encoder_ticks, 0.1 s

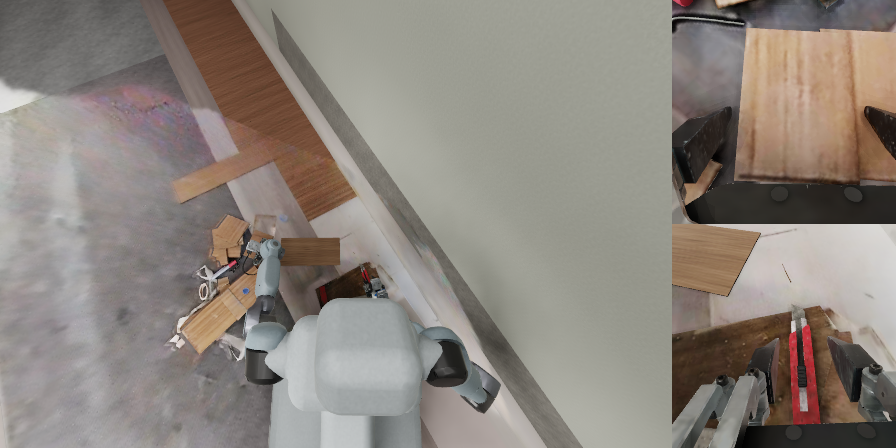R joints -86 56 -11 99 27 -8 23, 291 -115 85, 68 23 -70, 32 -95 1, 41. L joints 52 -73 -25 -56 -73 4 -55, 437 476 3, 19 46 -87, 96 -29 5, 100. Camera 67 48 1481, 34 0 -94, 1 -100 0
1066,2690,1927,3176,2353,1953,2313,41,2643,1217,1764,1411,1213,2098,1422,100

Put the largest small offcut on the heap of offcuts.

1066,2690,1927,3176,2353,1953,2313,41,2642,1224,1775,1410,1207,2095,1421,71
